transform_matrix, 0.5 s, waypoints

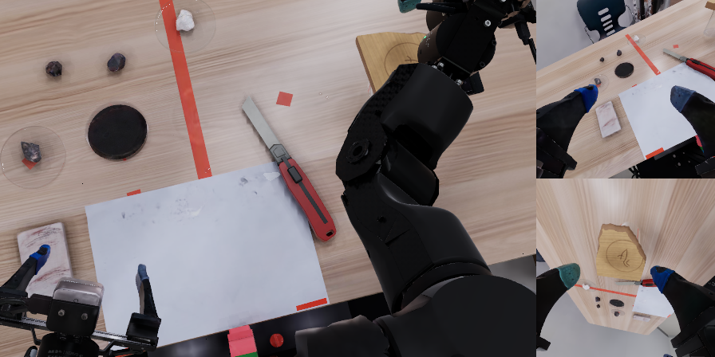R 354 -300 146, 16 11 -98, -99 -3 -17, 94. L 183 129 191, 87 -29 -41, -40 -89 -22, 94. Camera 43 -29 912, 24 -6 -97, -24 -97 0
right matrix: 0.049 -0.985 0.164 0.354 -0.994 -0.032 0.108 -0.300 -0.101 -0.168 -0.981 0.146; gripper: 0.094
left matrix: 0.299 -0.401 0.866 0.183 -0.357 -0.889 -0.289 0.129 0.885 -0.222 -0.409 0.191; gripper: 0.094

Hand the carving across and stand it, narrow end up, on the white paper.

right matrix: 0.025 -0.989 0.148 0.357 -0.987 -0.001 0.162 -0.292 -0.160 -0.150 -0.976 0.143
